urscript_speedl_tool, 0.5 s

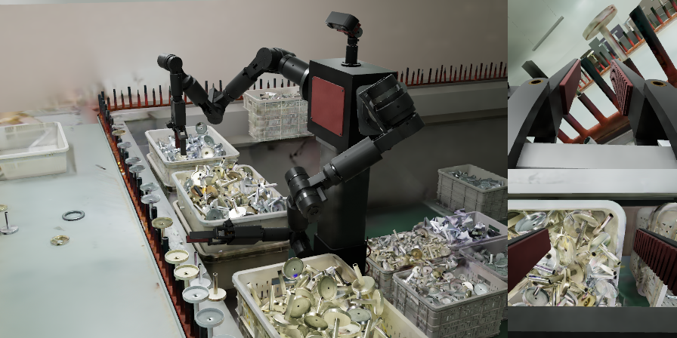R -296 711 2148, 2 100 2, -34 -1 94, 86. L -191 797 1560, -93 -13 -34, -34 65 68, 34. Camera 935, 0 34 94, 100 0 0

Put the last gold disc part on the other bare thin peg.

speedl(in_tool([0.000, 0.000, 0.000, 0.00, 0.00, 0.00]), a=5) # right
rq_move(0) # right
speedl(in_tool([-0.133, -0.011, -0.080, 0.22, -0.28, -0.74]), a=5) # left
rq_move(149) # left
